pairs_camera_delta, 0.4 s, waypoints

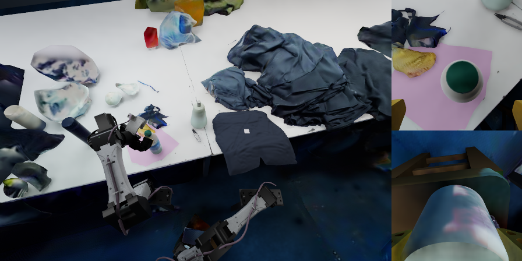R -61 697 930, 2 49 87, -75 -57 34, 70. L -253 24 769, 31 -8 95, 86 45 -25, 93. Camera 905, -2 -49 -87

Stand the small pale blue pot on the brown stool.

R: position x=+4 y=+9 z=+9 rotation rx=+0.5 ry=+0.7 rz=-0.3 grip=-40 | L: position x=+15 y=+9 z=+56 rotation rx=-2.3 ry=+0.8 rz=-1.2 grip=+1
